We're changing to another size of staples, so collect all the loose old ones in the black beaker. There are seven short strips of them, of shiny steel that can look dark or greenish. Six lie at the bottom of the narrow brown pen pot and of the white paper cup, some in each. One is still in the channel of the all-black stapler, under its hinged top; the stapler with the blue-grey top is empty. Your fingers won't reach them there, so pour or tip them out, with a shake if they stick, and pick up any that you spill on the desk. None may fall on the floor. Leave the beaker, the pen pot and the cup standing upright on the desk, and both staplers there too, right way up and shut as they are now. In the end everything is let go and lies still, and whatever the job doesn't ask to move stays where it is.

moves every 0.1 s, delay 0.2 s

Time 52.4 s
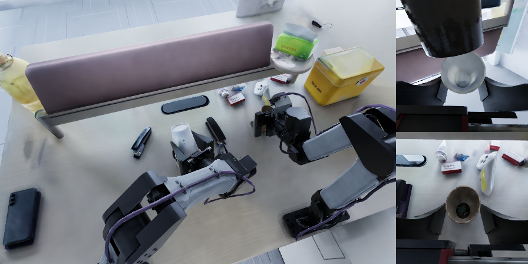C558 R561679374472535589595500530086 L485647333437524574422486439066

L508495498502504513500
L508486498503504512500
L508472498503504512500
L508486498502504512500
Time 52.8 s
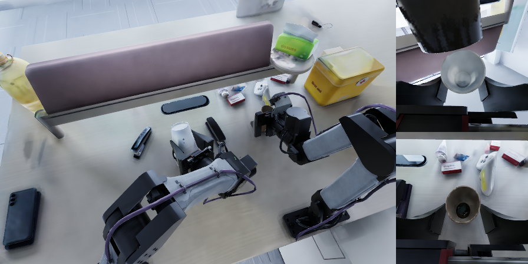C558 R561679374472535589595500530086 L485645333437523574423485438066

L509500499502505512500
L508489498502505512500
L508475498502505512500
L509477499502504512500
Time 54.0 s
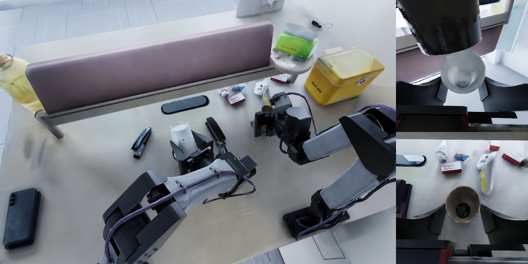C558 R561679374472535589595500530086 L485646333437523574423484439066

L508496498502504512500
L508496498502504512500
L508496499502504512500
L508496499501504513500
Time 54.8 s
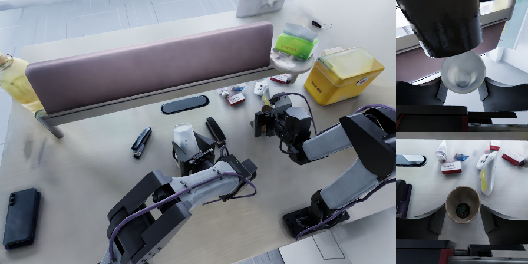C558 R561679374472535589595500530086 L487646332438518576422481440066

hold
hold
hold
L500502500
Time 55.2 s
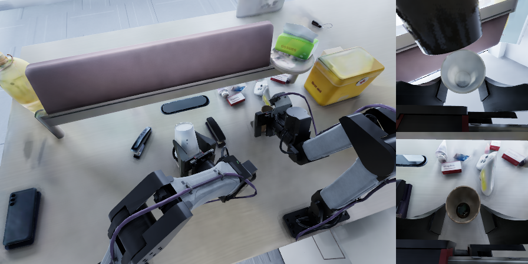C558 R561679374472535589595500530086 L487644332438515577422478441066

hold
hold
hold
hold
hold
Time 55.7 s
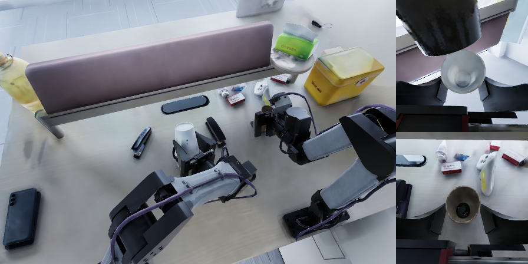C558 R561679374472535589595500530086 L487645332438514577422477441066

R500500500500500500494 L498501504494499496500
R500500500500500500494 L497501508489498493500
R500500500500500500488 L495501513484497487500
R500500500500500500488 L494497516483495481500
R500500500500500500488 L492490519483494475500
R500500500500500500488 L493488519484493472500
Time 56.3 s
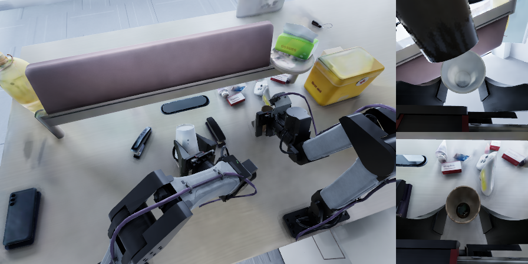C558 R561679374472535589595500530071 L486648334436526573424468444066

R500500500500500500488 L492491515483493471500
R500500500500500500488 L492494512483493471500
R500500500500500500488 L490496509483493471500
R500500500500500500488 L489495507484493471500
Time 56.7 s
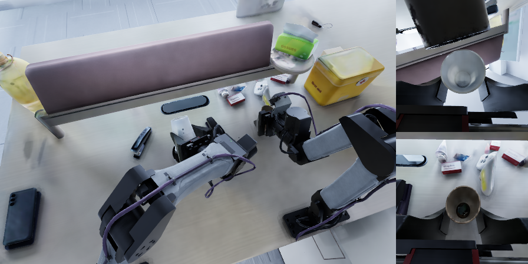C558 R561679374472535589595500530054 L484648340439550561422476442066

R500500500500500500488 L490494505486493470500
R500500500500500500488 L492493504488492469500
R500500500500500500494 L493492502490491468500
R500500500500500500494 L495490501492491467500
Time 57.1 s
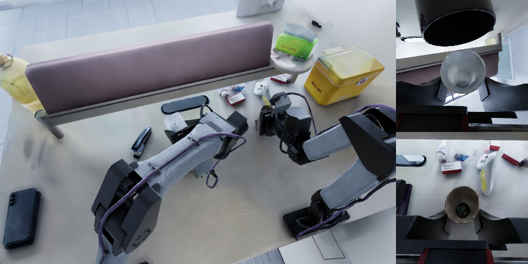C558 R561679374472535589595500530046 L480650343446571546424483438066

R500500500500500500494 L496490499493490466500
R500500500500500500504 L497488499495489466500
L498486499497488465500
L499484499499487465500
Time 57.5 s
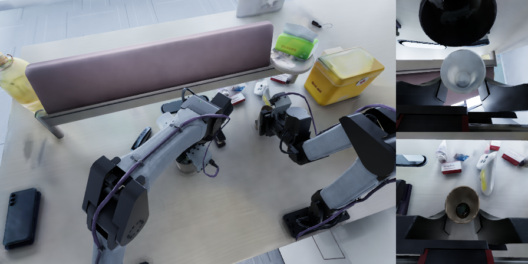C558 R561679374472536589595500530046 L476652343460586531428492431066

L497480499505485466500
L494476501511483468500
R500486500500499500500 L491478502515481470500
R500472500500498499500 L489483505517481471500
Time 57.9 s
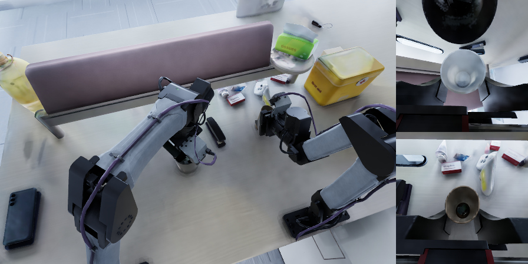C558 R561679374472536589595500530046 L471651342476594524439505421066

R497461499500491495500 L490489509518480471500
R495455500502485491500 L491490512520480471500
R491462495500479487500 L492489515522480471500
R487473488497476484500 L493487517523480471500
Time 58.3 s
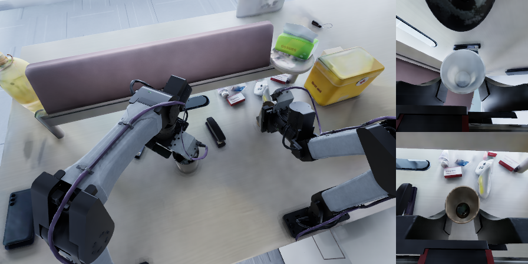C558 R561668375469533589594497534046 L462652339486595528458519411066

R480479482496474482500 L492485519524480471500
R475480480497474482500 L492484520524481471500
R470484477498473483500 L492484520525481472500
R465486475499472484500 L492483521525481472500
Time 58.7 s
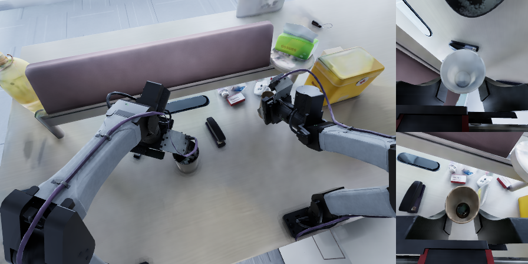C558 R557659374458540581584484552046 L454655338494593536482535408066

R464489475499473484500 L493482522526481472500
R464488476500473484500 L492480523526482472500
R463488477501474485500 L491479523527482473500
R465491478501474485500 L491478524527482473500
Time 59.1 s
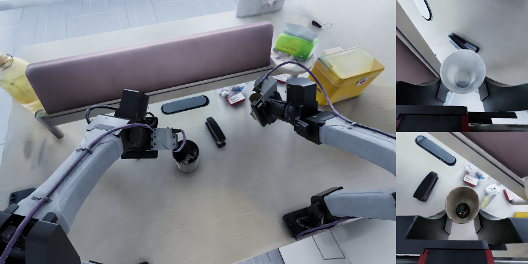C558 R546656368446550568565473571046 L447658338499589546508546412066

R465496477500474484500 L490477525528482474500
R466500477499475483500 L490475525529482474500
R466501476499475483500 L489474525529483475500
R468500477500475484500 L488472526529483475500
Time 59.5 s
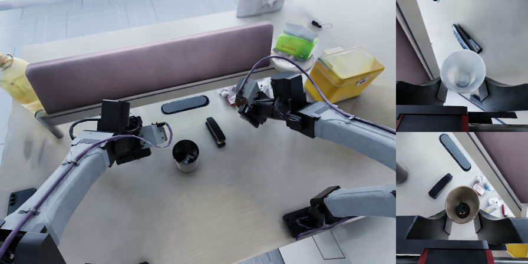C558 R534653363439557554541464584046 L440661338501583556535552422066

R470500478500476484500 L487470527530483476500
R470501479500476483500 L487470526530483476500
R470501478500476483500 L487469525530484477500
R471503478500476483500 L486468526531484477500
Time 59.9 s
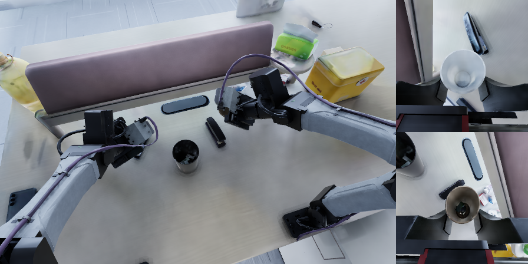C558 R522652357436567539513460590046 L432664338500575566559553439066

R474506478500477483500 L485466526531484478500
R475508478500477482500 L484465526532484479500
R476513482500477482500 L483464526532484479500
R477515486500476481500 L482463526532484480500
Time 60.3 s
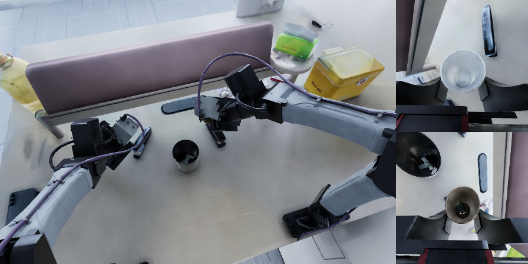C558 R510653352439575524486459590046 L425667339495568574578548461066

R488513491500483486500 L481463526532484481500
R499509492500490490500 L481465525532484481500
R507504492499495494500 L481468524531484482500
R506501494499497496500 L479471523530484482500
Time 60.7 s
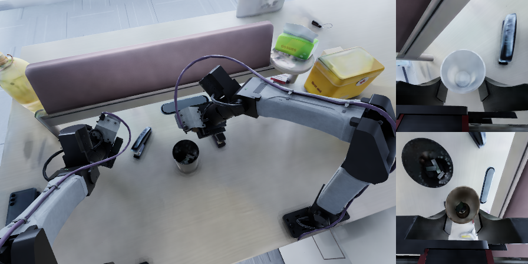C558 R503657350445582514465462586046 L417667340488558581591539486066

R504500495499497497500 L478473522529483482500
R504499495499497497500 L476473521529482483500
R502499496 L476474520529482484500
R501499497 L475475519529481485500
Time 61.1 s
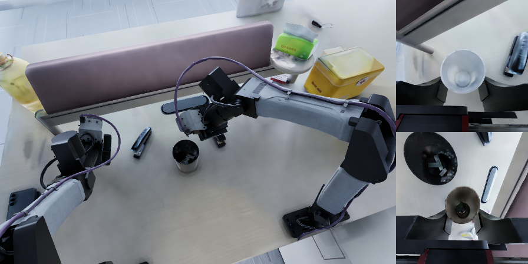C558 R505657349447584513462463585046 L411670340480551584597523509066

R500500498 L477481518528483487500
L480485518527485490500
L486486518524491495500
L490483518522495498500
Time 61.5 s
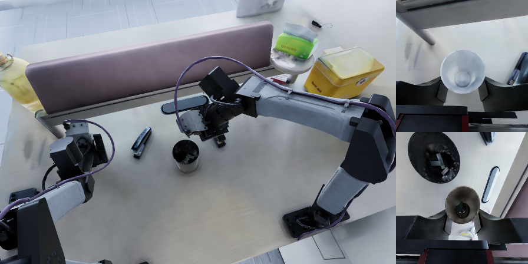C558 R505657348449585512461464585046 L405676341471546584595507530066

L491473518520498501500
L493478514517499501500
L494482512515499502500
L494485511514500502500
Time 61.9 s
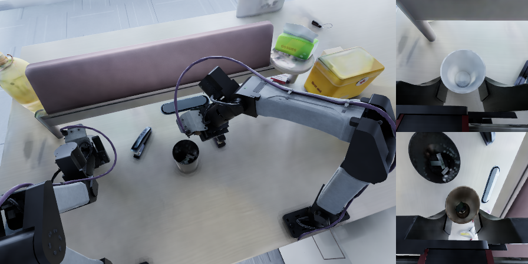C558 R505657348448585512461464585046 L404678342468541585594502534066

L495485509512500501500
L496488507510500501500
L497491506509500500500
L497494505509500500500
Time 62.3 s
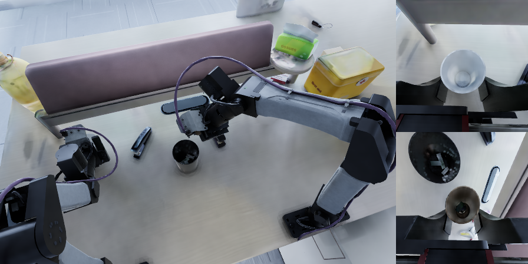C558 R505657348448585512461464585046 L403678344467537587594502535066

L497497504508500500500
L498496502507501500500
L498496501505501499500
L499496500504501499500
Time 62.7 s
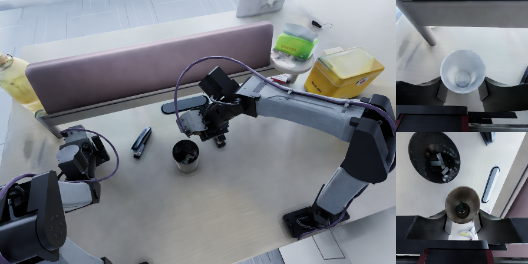C558 R505657348449585512461464585046 L403678345466533588594501535066

L499496500504501499500
L499496500504501499500
L499496500504501499500
L499496501504501499500
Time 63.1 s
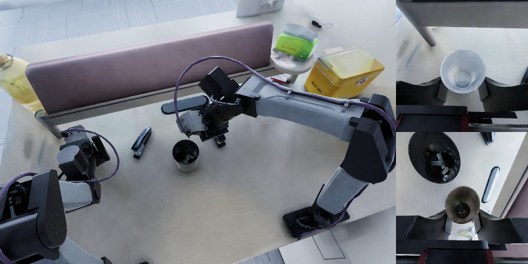C558 R505657348449585512461464585046 L403678345466533588594501535066

L500496501503501499500
L501496502
L501496502
L501496502
